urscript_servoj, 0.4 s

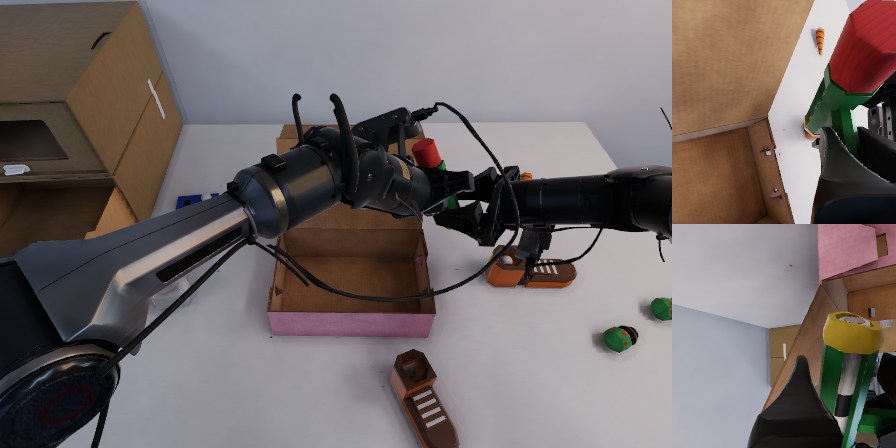R joints -3 99 -61 82 54 66, 406 -131 153, 43 76 -49, -87 50 1, 52. L joints -48 110 -96 -6 33 -32, 384 -95 190, 46 -57 -69, -28 -82 50, 17. Camera 10 31 575, 65 1 -76, -1 -100 -1
servoj([-0.0509, 1.7200, -1.0687, 1.4364, 0.9494, 1.1442]) # right
rq_move(121) # right
servoj([-0.8386, 1.9188, -1.6708, -0.1079, 0.5705, -0.5544]) # left
rq_move(212) # left

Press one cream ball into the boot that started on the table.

servoj([-0.0600, 1.7179, -1.0632, 1.4258, 0.9520, 1.1475]) # right
rq_move(116) # right
servoj([-0.8444, 1.9152, -1.6727, -0.0991, 0.5754, -0.5664]) # left
rq_move(240) # left
